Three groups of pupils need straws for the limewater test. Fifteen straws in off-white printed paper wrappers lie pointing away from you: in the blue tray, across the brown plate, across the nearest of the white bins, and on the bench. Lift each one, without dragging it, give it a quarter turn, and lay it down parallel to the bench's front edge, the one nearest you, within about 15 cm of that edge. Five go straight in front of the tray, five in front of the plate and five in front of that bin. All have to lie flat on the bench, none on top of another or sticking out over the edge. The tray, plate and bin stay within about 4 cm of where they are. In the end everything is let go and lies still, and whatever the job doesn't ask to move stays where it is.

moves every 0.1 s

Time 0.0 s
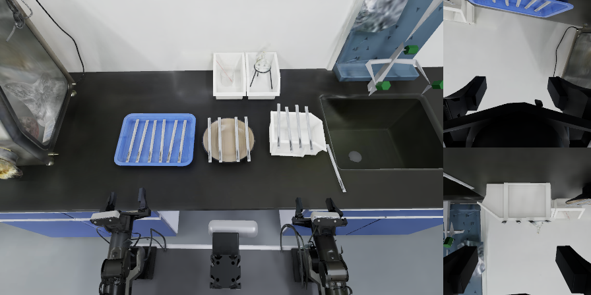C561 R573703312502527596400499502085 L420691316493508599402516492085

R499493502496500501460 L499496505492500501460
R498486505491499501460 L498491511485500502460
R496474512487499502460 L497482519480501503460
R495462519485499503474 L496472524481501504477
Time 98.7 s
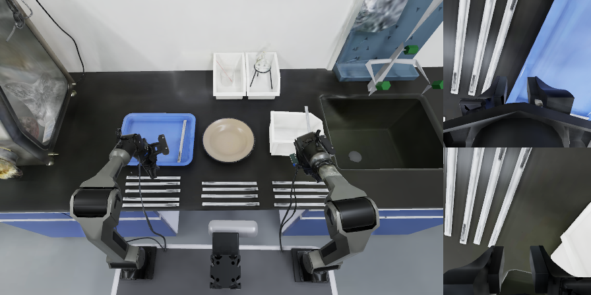C561 R576713348528596508463502593028 L431723356510598515463490592027

R504470525503485501500 L513490519500486499500
R505469528502484501500 L514490522500485499500
R503475525502487501500 L512491519501487499500
R503475527505485501500 L513490521501486498500
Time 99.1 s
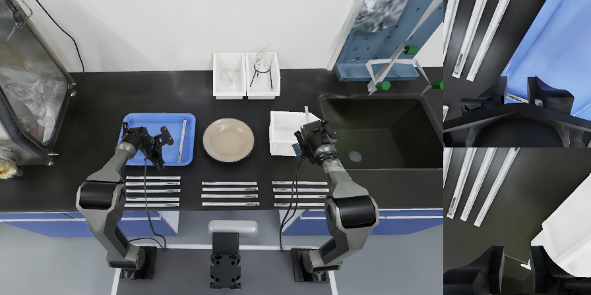C561 R578705354526596512449503586028 L435722362509598515448492585027

R504473530507483501500 L515490524501484498500
R505470534508479500500 L518489528501481498500
R505470536508478500500 L519488530501480498500
R505472535507478500500 L518488529501479498500
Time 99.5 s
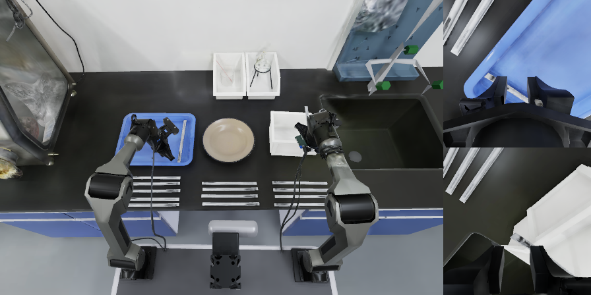C561 R580698362523595520432501573028 L440721371509598515431495572027

R504474535507478500500 L517488529501479498500
R504477535508478499500 L516488527502479498500
R503479534508478499500 L516488525502479498500
R503482533508478499500 L515487523503479498500
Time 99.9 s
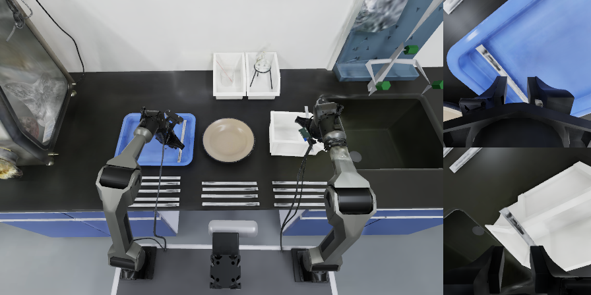C561 R581695369519595524418502558028 L444722378507599515417497556027

R503484534508478500500 L514486523503479498500
R502488531507477500500 L512486521503479498500
R501491529506478501500 L511485520503481499500
R500490523506485501500 L507484514503487500500
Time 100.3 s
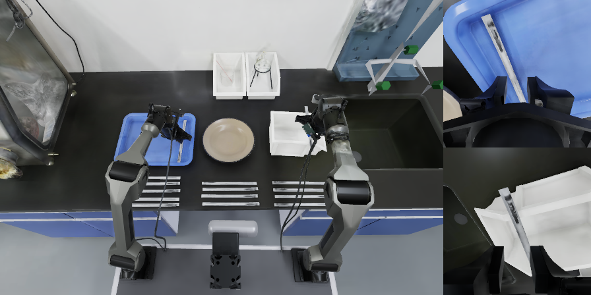C561 R583697376513596526406503534028 L449723385505599515406500533027

R499491519506487501500 L507484512504488500500
R499491516507488502500 L506483511504488500500
R499490515507487502500 L506483512504488499500
R499488515508490502500 L504482510504491500500
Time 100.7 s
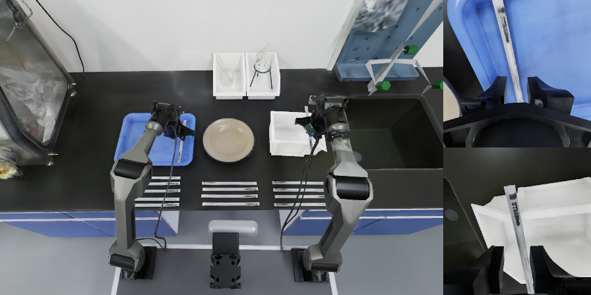C561 R583700377509597524403504522028 L450724388504599515402501521027

R498488515508490502500 L504483509505491500500
R498488515508489503500 L504484509505490500500
R498489515508487503500 L505485509505489500500
R498487515509490503500 L504483509505491500500
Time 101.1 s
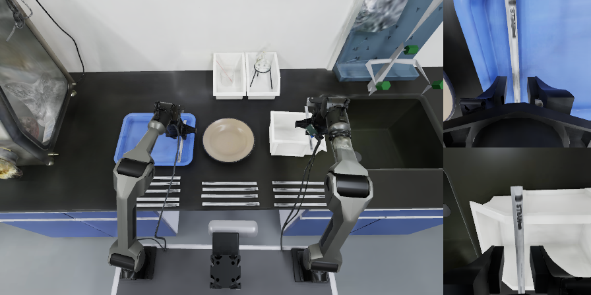C561 R584702378506597522401504510028 L451725389504599515400502510027

R498485514509494502500 L503482507505495501500
R497483514510498502500 L501480505505498501500
R497481514510500503500 L501480504505500501500
R497481514510500503500 L501479504505500501500
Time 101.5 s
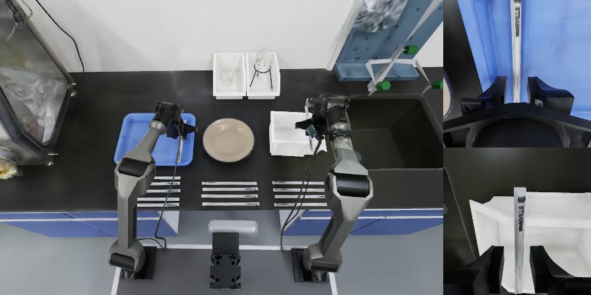C561 R584703378505598522400504505028 L452726390503599515400502505027

R497481514510500503500 L501479504505500501500
R498484512509500502500 L501481504505500501500
R499487509507500501500 L501485503504501501500
R500490505505500501500 L500491502
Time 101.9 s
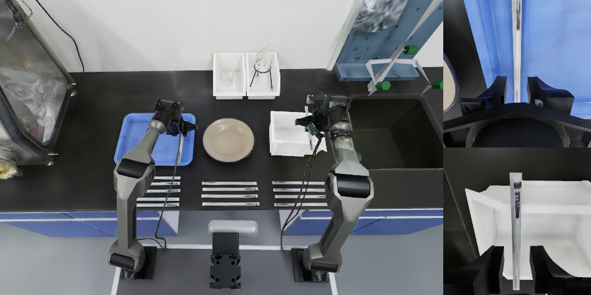C561 R583700381503596528400501505028 L452722391502598518400501505027

R500493503503500500500 L500496501
R500496502
hold
hold
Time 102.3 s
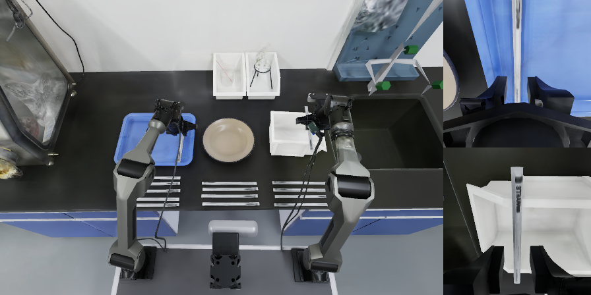C561 R583699381503595530400501505028 L452721391502598519400501505027

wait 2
R500510500498500500500 L500511500499500500500
R500518500496500501500 L500521500497500501500
R499525500495500501500 L500529501496500501500
R500531499493500501500 L500535501495500501500
R500532498492500501500 L500534502496500501500
